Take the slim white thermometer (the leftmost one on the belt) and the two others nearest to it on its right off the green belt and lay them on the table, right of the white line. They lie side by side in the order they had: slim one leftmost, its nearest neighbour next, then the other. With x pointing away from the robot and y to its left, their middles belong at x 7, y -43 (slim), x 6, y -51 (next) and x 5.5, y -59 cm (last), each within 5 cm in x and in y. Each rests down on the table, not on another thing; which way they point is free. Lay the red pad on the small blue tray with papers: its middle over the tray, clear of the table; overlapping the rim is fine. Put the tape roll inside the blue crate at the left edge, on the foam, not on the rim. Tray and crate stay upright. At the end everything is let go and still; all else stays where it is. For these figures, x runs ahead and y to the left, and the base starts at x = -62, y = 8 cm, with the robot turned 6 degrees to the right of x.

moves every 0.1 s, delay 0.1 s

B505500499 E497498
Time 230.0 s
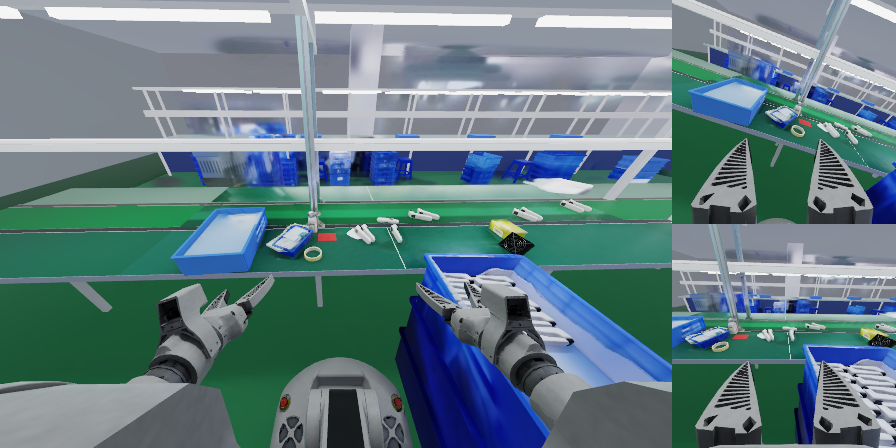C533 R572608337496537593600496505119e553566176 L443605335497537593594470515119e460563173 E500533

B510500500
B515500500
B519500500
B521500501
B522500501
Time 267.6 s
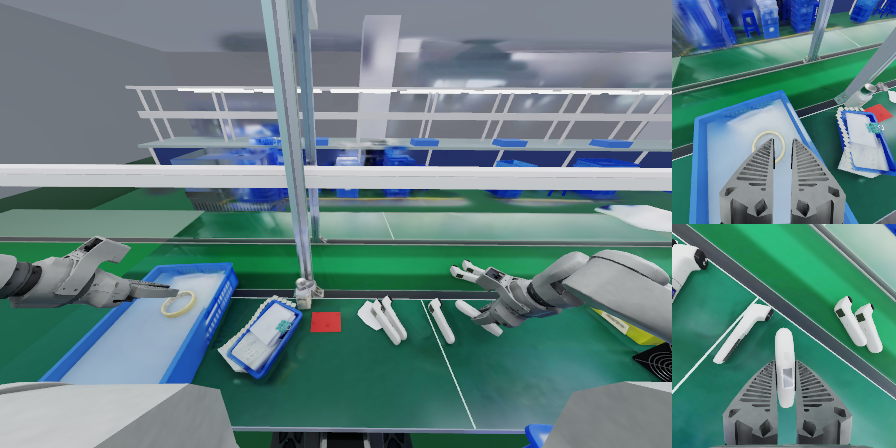C532 R617646337503594534580478555033e621568232 L382611338518581555594502466032e381541213 E500533

R504518496
R503509498e501498499
R503503499e503496500
R503500499
R503499500
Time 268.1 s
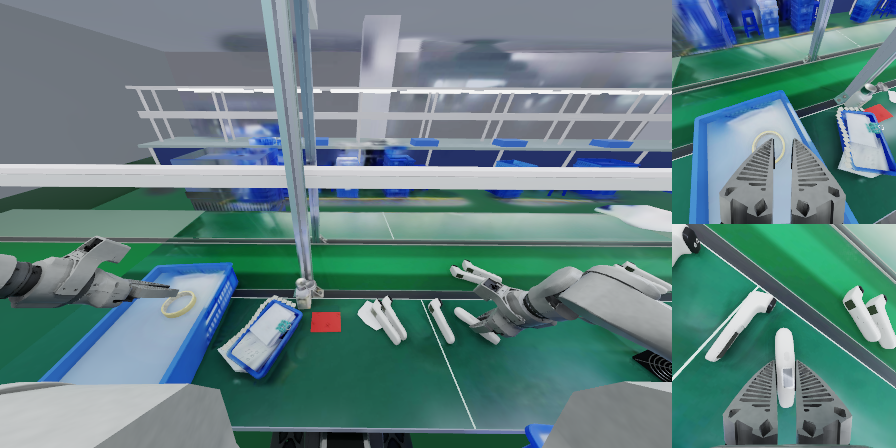C532 R618652335503594533581478555033e620570230 L382611338518581555594502466032e381541213 E500533

R502499501
R502499501
hold
hold
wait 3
R500500500500500500514
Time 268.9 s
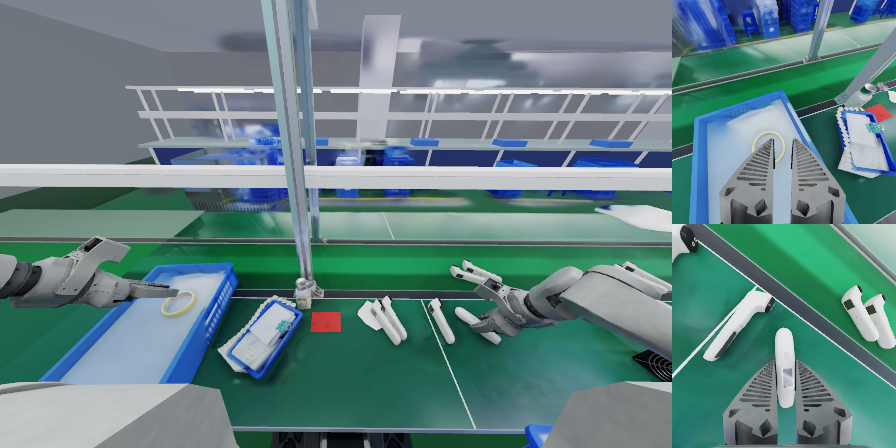C532 R618652336504594534581477555033e620570230 L382611338518581555594502466032e381541213 E500533

R500500500500500500514
R500500500500500500510
hold
hold
hold
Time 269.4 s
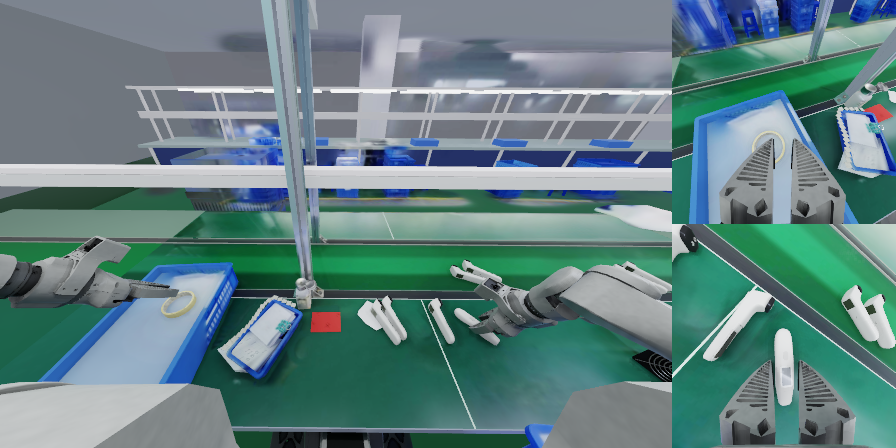C532 R618652336504594534581477555045e621569229 L382611338518581555594502466032e381541213 E500533

hold
R500481496500496499500
R500463492500492498500
R508467507499486497500
R519477525498484496500
R529486543499485495500
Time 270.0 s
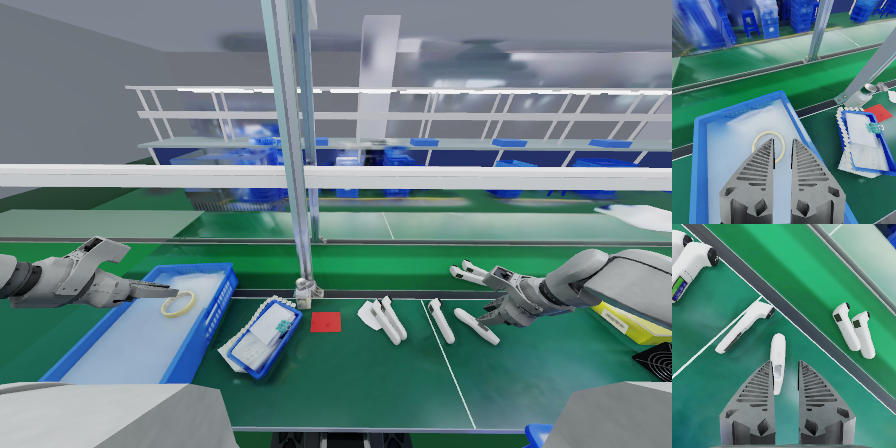C532 R621640339501594534573476564045e625560231 L382611338518581555594502466032e381541213 E500533

R531494551500486495500
R531496555500487496500
R530492558501488497500
R533487563502488496500e500495549
R534478573505488496500
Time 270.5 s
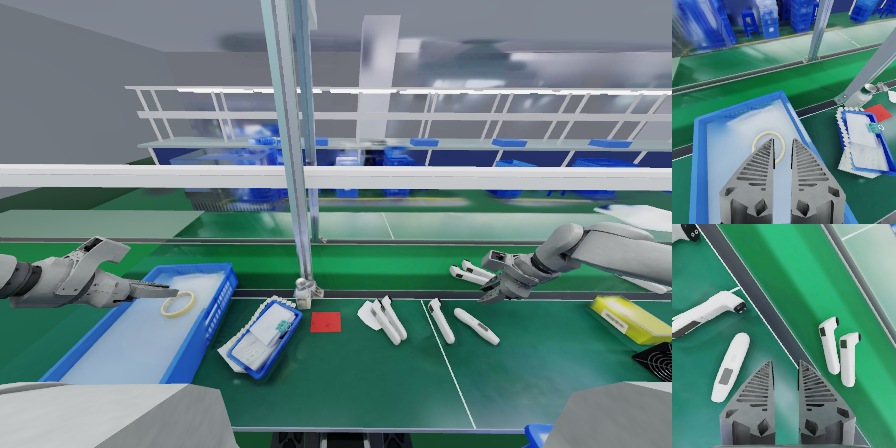C532 R634643358498596530555476580045e630549250 L382611338518581555594502466032e381541213 E500533

R529485576505487497500e478544558
R523495578504487498500e470547567
R508503566503490499500e471536560
R496506550503493500500e477522546
R492496530504497501500
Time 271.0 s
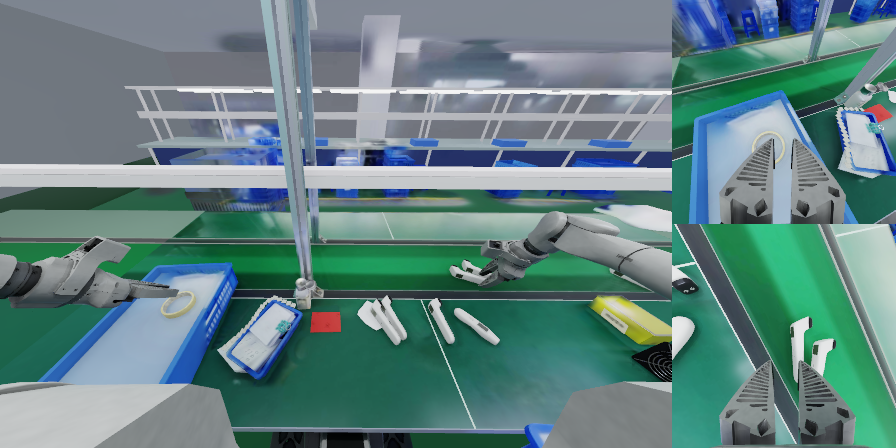C532 R645645380498595531543472586045e624560267 L382611338518581555594502466032e381541213 E500533

R498498508
hold
hold
hold
hold
hold
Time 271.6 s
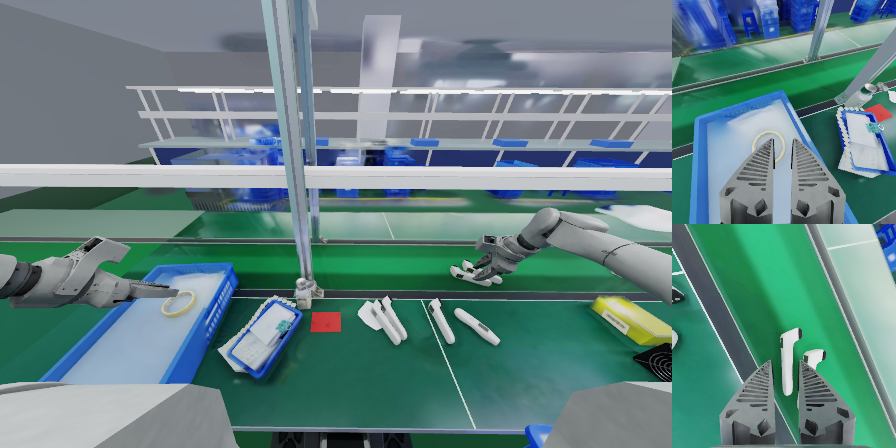C532 R644644385497594534542471586045e621562272 L382611338518581555594502466032e381541213 E500533

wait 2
R500509504500499500494
R500516507500499500494
R499515508500500500490
R499511508500500500494
R499509507
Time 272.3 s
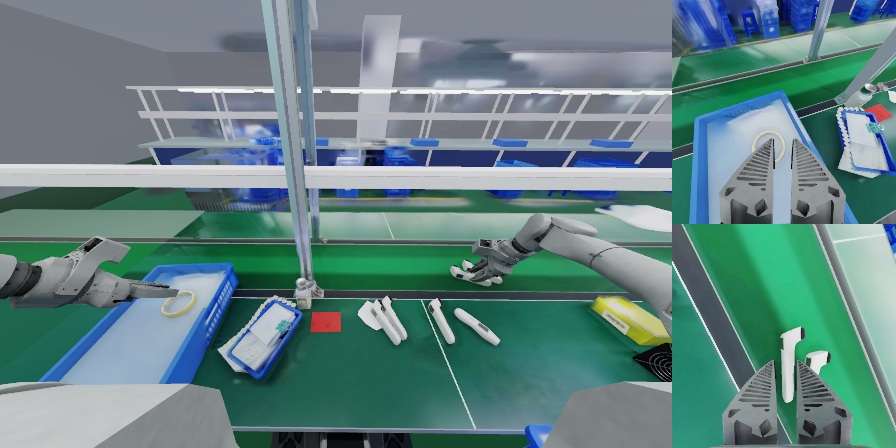C532 R645650387498594533541471587034e619565275 L382611338518581555594502466032e381541213 E500533

R500507505
R500506504
R500506503
R500505503
R500505502e500497504
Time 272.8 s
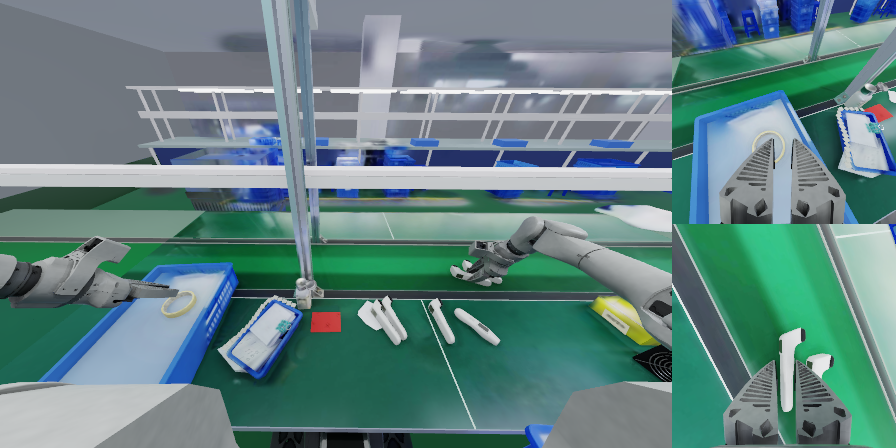C532 R644653389497594533540471587032e616566278 L382611338518581555594502466032e381541213 E500533

R501505502e500497504
R502500503
R500499502501500501494
R498500501500500501494
R499500500500500501488
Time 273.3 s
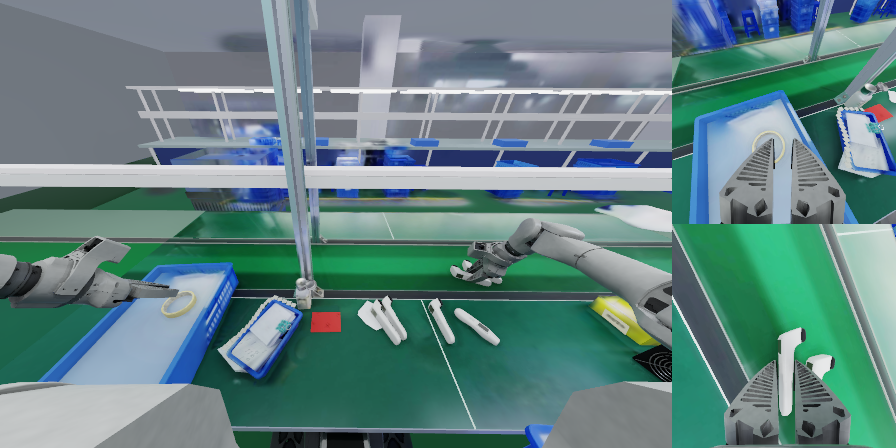C532 R645655390498594533540470587027e616566279 L382611338518581555594502466032e381541213 E500533

R499500499500500501488
R499500499500500501488
R499500499500500501494
R499500499500500500494
R500500499500500500494
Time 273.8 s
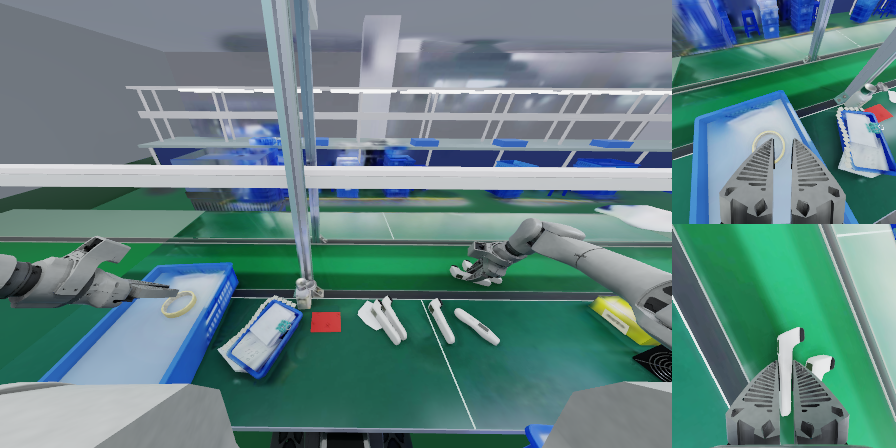C532 R645655390497594534540470587023e616565279 L382611338518581555594502466032e381541213 E500533

R500500499500500500504
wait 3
R499480494499501500500
R498460488499503500500
R499459470500511500500
R498471449498517501500
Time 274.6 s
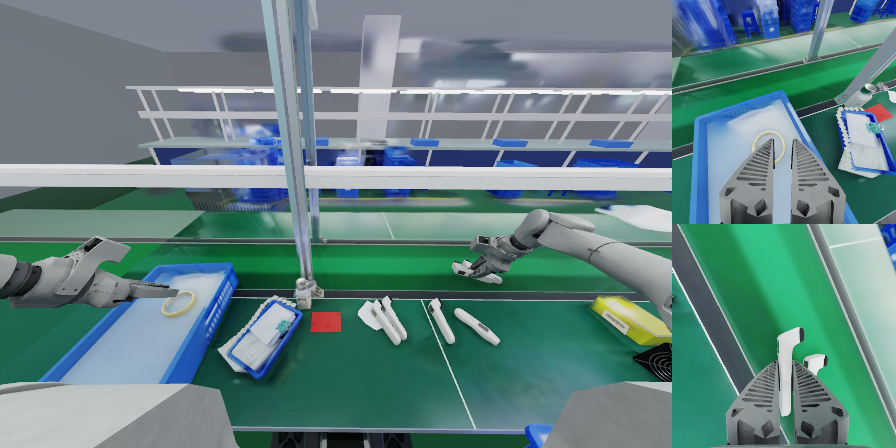C532 R642644387497594534544471585023e620561274 L382611338518581555594502466032e381541213 E500533

R498492430495521500500
R498503425495523500500
R497512419493523499500e504501453
R494514412492525500500e494526454
R491526409492526502500e489538454
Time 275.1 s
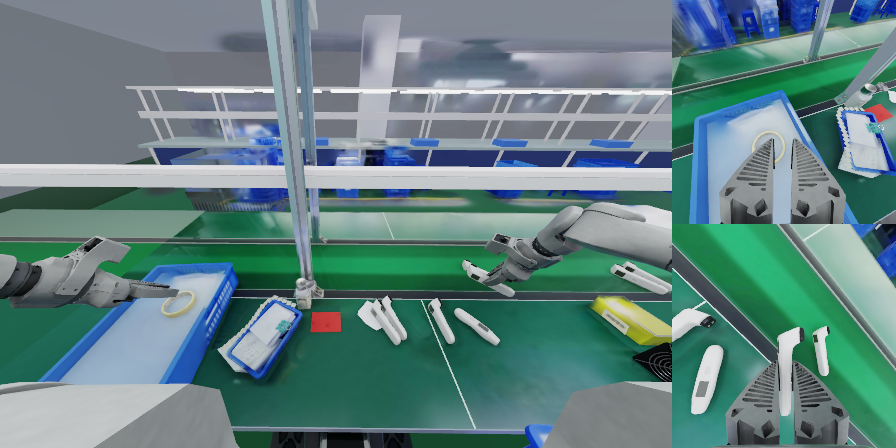C532 R639634363505594534571473565023e629551253 L382611338518581555594502466032e381541213 E500533

R493535414492523503500e487536457
R495536447496513502500
R498533475499506500500
R501525489
R501519495
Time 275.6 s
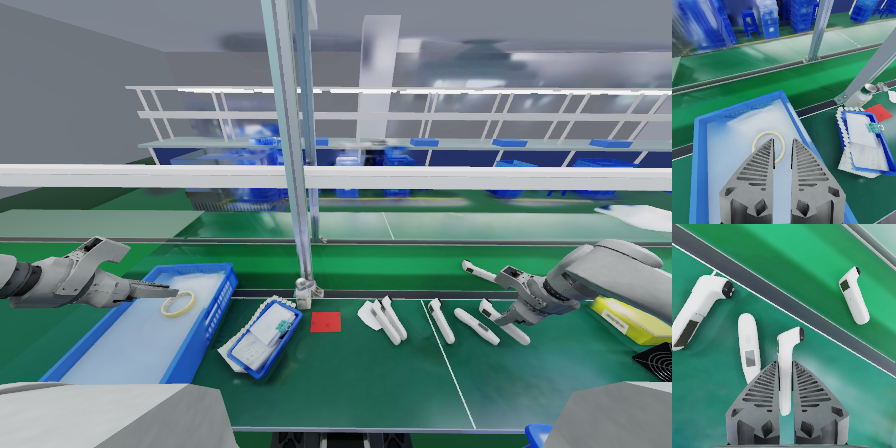C532 R636649335509597524586480546023e624565238 L382611338518581555594502466032e381541213 E500533

R503509501
R502502502
R504498504
R504498503
R504498503
R503498503
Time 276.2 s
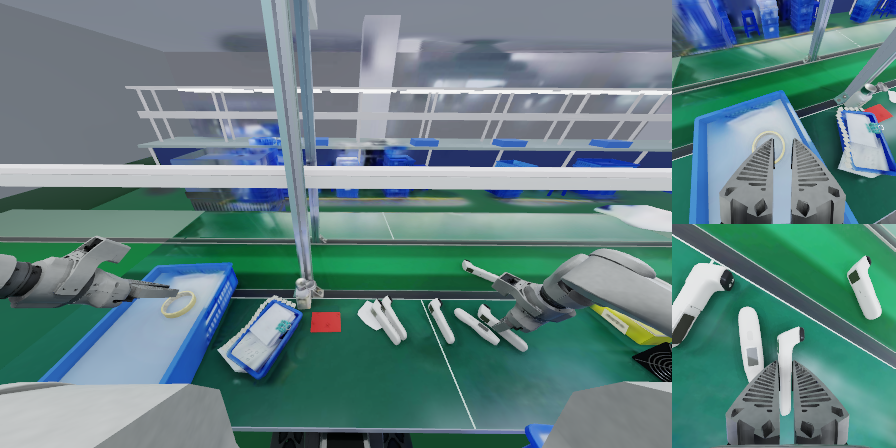C532 R635652334509597524587480546023e623567237 L382611338518581555594502466032e381541213 E500533

R502499502
hold
hold
hold
R500500501500500500514
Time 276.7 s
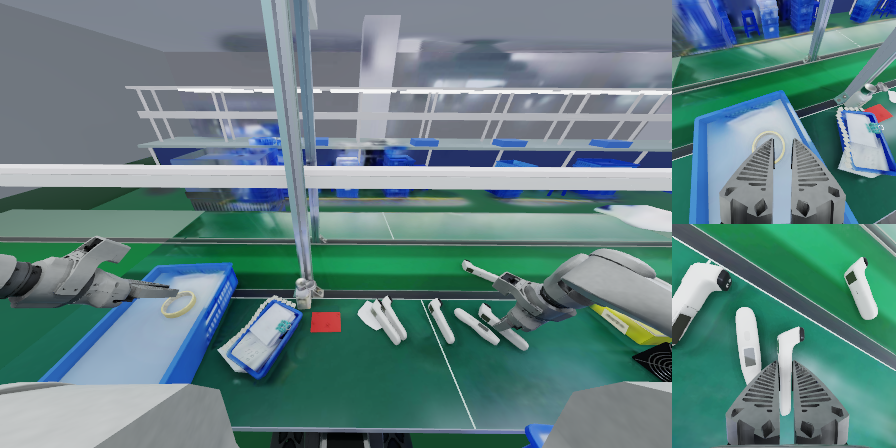C532 R636652335510596524586479546023e623567237 L382611338518581555594502466032e381541213 E500533

R500500500500500500514
R500500500500500500510
hold
hold
hold
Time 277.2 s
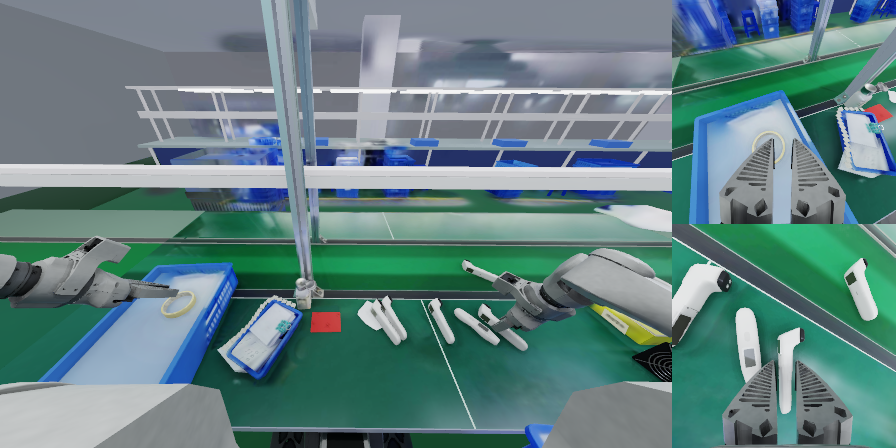C532 R636652335510596524586479546035e623566237 L382611338518581555594502466032e381541213 E500533

R499480498501496498500
R498460496501492496500
R506465514500489494500
R514478533499488493500
R521485553501489494505
R522489561502490495505
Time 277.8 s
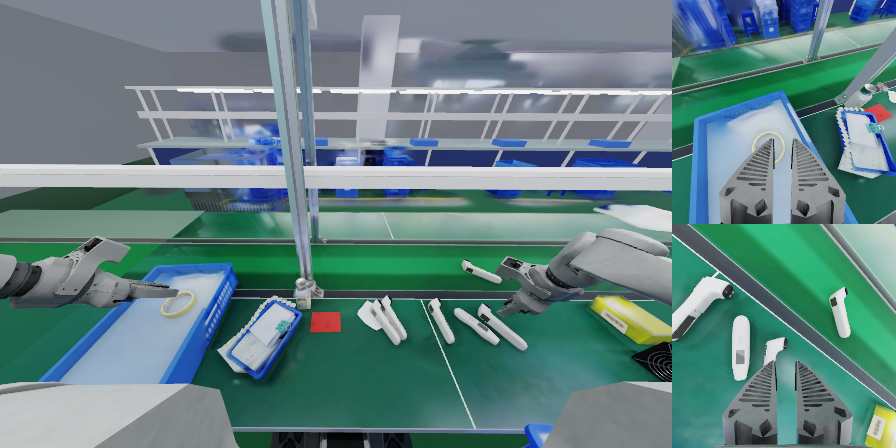C532 R640640343514595527576472558035e628557242 L382611338518581555594502466032e381541213 E500533

R526487567504491495505
R528479574506492495500e496502545
R528476581507492495500e487520548
R522479585506491496500e479527555
R516489579506492498500e475524555
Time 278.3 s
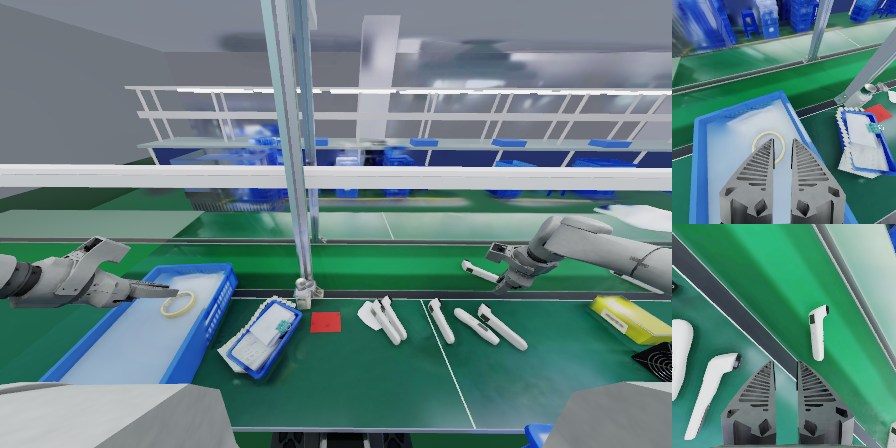C532 R653642369519594529563466569040e627556260 L382611338518581555594502466032e381541213 E500533

R511496569506494500500
R506509540503497501500
R501512524
R500508511
R498502504
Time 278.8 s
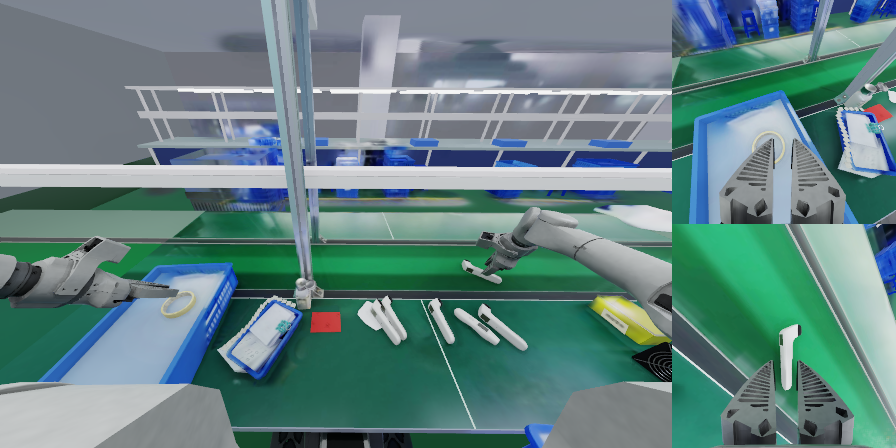C532 R659644391518592535558461572040e618564278 L382611338518581555594502466032e381541213 E500533

hold
hold
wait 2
R501508504500499500494
R503515507500499500494
R502516508500499500495
